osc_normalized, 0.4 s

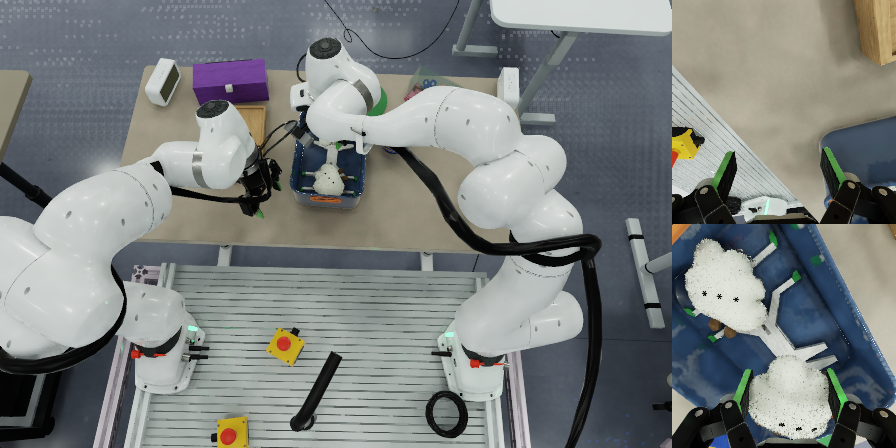R 517 0 95, -1 0 -100, 63 77 0, 77. L 320 150 75, -16 -21 -96, 90 -42 -6, 89. Camera -184 -23 1149, 39 0 -92, 3 -100 2

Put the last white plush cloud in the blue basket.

[-0.007, 0.013, -0.110, 0.072, 0.085, -0.011, 0.18, 0.000, 0.000, 0.000, 0.000, 0.000, 0.000, -1.00]
